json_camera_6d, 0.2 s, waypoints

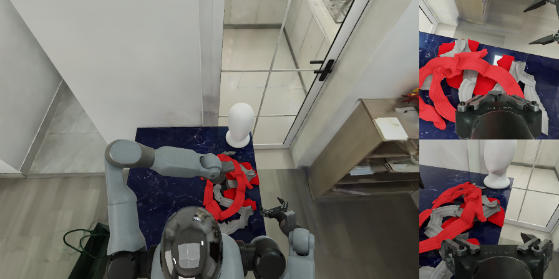R 300 314 1209, -22 -33 92, 96 -26 14, 102. L 100 248 1201, 34 47 81, 23 80 -56, 0. Camera 1344, 0 -55 -84
{"right": {"position": [0.300, 0.314, 1.209], "rotation": [-0.190, -0.910, -0.369, 0.956, -0.258, 0.142], "gripper": 0.102}, "left": {"position": [0.100, 0.248, 1.201], "rotation": [0.909, -0.382, -0.166, 0.234, 0.798, -0.555], "gripper": 0.000}}

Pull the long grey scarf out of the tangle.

{"right": {"position": [0.300, 0.314, 1.209], "rotation": [-0.190, -0.910, -0.369, 0.956, -0.258, 0.142], "gripper": 0.102}, "left": {"position": [0.097, 0.259, 1.202], "rotation": [0.897, -0.413, -0.159, 0.265, 0.790, -0.553], "gripper": 0.040}}
